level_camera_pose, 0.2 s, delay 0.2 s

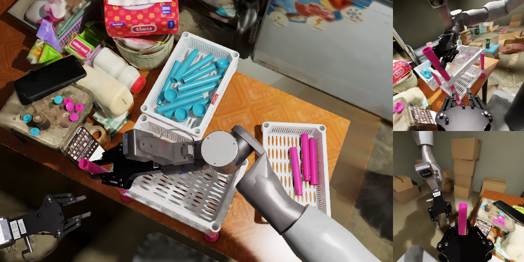R -198 733 180, -96 28 -7, -7 0 100, 20. L -238 790 115, 90 25 37, 33 18 -93, 28. Camera 1018, 0 94 34, 100 0 0
R451683295404528493493500600020 L441698279590525537533518407028

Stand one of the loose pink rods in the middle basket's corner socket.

R453685295402518493493500600000 L441698279590525537533519407027
